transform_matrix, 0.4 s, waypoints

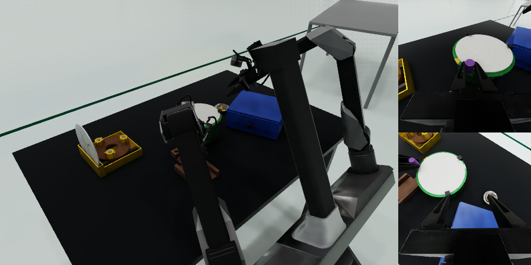R 462 -167 176, 61 50 -62, 64 -77 1, 79. L 451 60 119, 78 -57 -26, -59 -81 0, 18. Camera -218 593 694, 61 -53 -59, -66 -75 0
right matrix: 0.469 0.644 0.605 0.462 0.409 -0.765 0.497 -0.167 0.783 0.015 -0.622 0.176; gripper: 0.079
left matrix: 0.209 -0.592 0.779 0.451 -0.149 -0.806 -0.573 0.060 0.966 0.003 -0.257 0.119; gripper: 0.018

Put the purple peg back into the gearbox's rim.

right matrix: 0.469 0.644 0.605 0.462 0.409 -0.765 0.498 -0.168 0.783 0.014 -0.622 0.176; gripper: 0.080
left matrix: 0.211 -0.591 0.778 0.451 -0.149 -0.807 -0.572 0.060 0.966 0.005 -0.258 0.118; gripper: 0.040
